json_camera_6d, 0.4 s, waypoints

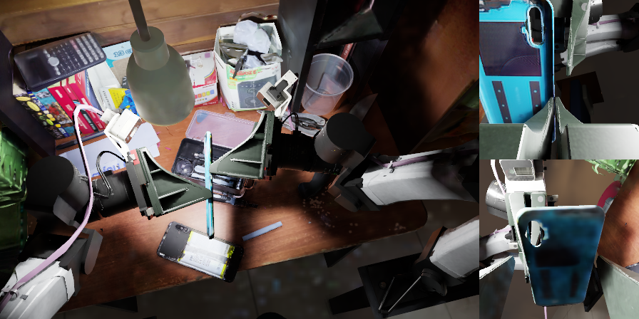R -35 10 610, -99 -11 -6, -7 6 100, 87. L -57 47 573, 94 -31 16, 15 -7 -99, 2. Camera 762, 0 -41 -91
{"right": {"position": [-0.035, 0.010, 0.610], "rotation": [0.110, -0.992, 0.067, -0.068, 0.060, 0.996], "gripper": 0.087}, "left": {"position": [-0.057, 0.047, 0.573], "rotation": [-0.314, -0.949, 0.020, 0.149, -0.070, -0.986], "gripper": 0.002}}

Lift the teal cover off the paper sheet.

{"right": {"position": [-0.039, 0.011, 0.617], "rotation": [0.107, -0.991, 0.075, -0.057, 0.069, 0.996], "gripper": 0.087}, "left": {"position": [-0.057, 0.047, 0.573], "rotation": [-0.314, -0.949, 0.019, 0.150, -0.070, -0.986], "gripper": 0.000}}
